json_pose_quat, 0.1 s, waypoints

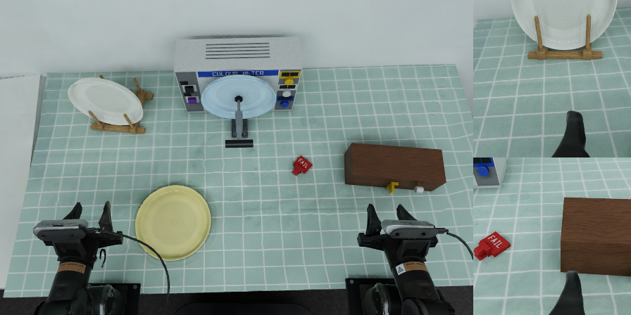R 174 -298 145, 90 -2 -43, -3 -100 -2, 52. L 181 308 156, 92 6 -38, 2 -100 -9, 52. Camera 3 -5 858, 38 2 -92, 0 -100 -2
{"right": {"position": [0.174, -0.298, 0.145], "rotation": [0.001, 0.847, -0.016, 0.532], "gripper": 0.052}, "left": {"position": [0.181, 0.308, 0.156], "rotation": [0.043, -0.831, 0.015, -0.555], "gripper": 0.052}}

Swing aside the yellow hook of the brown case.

{"right": {"position": [0.183, -0.306, 0.141], "rotation": [0.013, 0.890, -0.027, 0.456], "gripper": 0.034}, "left": {"position": [0.209, 0.307, 0.178], "rotation": [0.101, -0.819, 0.101, -0.556], "gripper": 0.026}}
